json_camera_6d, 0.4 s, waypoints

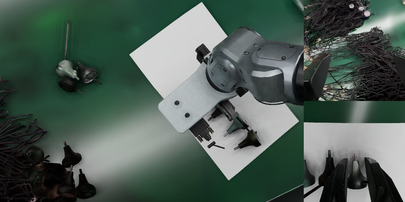R 76 -7 712, -16 25 95, -62 -78 11, 19. L -346 107 510, 3 -73 68, 100 4 -1, 82. Camera 717, 2 -14 -99
{"right": {"position": [0.076, -0.007, 0.712], "rotation": [-0.771, 0.573, -0.278, -0.617, -0.779, 0.106], "gripper": 0.019}, "left": {"position": [-0.346, 0.107, 0.510], "rotation": [0.017, -0.681, -0.732, 0.999, 0.035, -0.010], "gripper": 0.082}}

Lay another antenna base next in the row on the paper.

{"right": {"position": [0.075, -0.013, 0.684], "rotation": [-0.778, 0.564, -0.276, -0.608, -0.786, 0.109], "gripper": 0.019}, "left": {"position": [-0.346, 0.107, 0.510], "rotation": [0.018, -0.680, -0.733, 0.999, 0.035, -0.008], "gripper": 0.082}}
